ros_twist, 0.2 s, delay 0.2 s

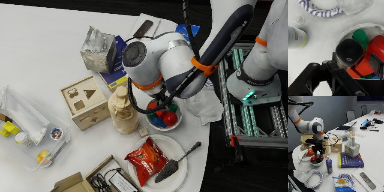R 341 106 105, -30 -13 -95, -20 98 -7, 60. Camera 398 478 848, 2 -45 -89, -100 -5 0

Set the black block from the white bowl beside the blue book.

twist: {linear: {x: -0.018, y: -0.008, z: -0.065}, angular: {x: 0.00, y: 0.00, z: 0.00}}
gripper: {position: 0.059}
